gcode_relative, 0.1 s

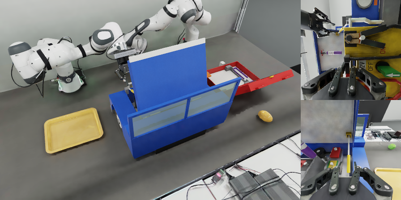R 475 -193 306, 75 0 -66, 1 -100 0, 42. L 319 -10 201, 100 0 3, 3 -1 -100, 20. Camera 1335 -459 1077, -64 29 -71, 41 91 0

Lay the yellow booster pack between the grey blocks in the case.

T1 G91 G1 X0.0 Y0.0 Z0.0 A0.0 B0.0 C0.0 S42.2
T2 G91 G1 X0.1 Y0.1 Z3.2 A0.2 B0.2 C0.0 S0.2
